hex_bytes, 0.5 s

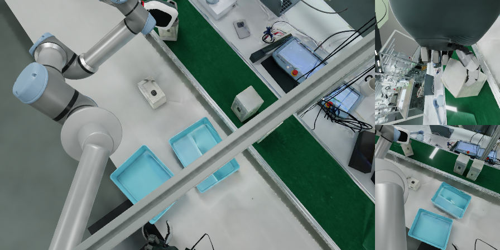R -145 1381 -103, -22 -3 97, -97 -7 -23, 96, tips 39 54 200, 47 167 207, 32 113 125, 3 132 142, -23 143 118. L -97 1170 865, 5 82 56, 100 0 -10, 77, tips -26 70 201, -32 162 208, -19 114 125, -3 124 104, 16 127 84. Camera 1516, 0 96 27, 100 0 0

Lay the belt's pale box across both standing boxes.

80080080080080080000080080080080080080080080080080080080080080080090B7F663C7E57DD7E56F3800800800800800800800800800800800800800800800
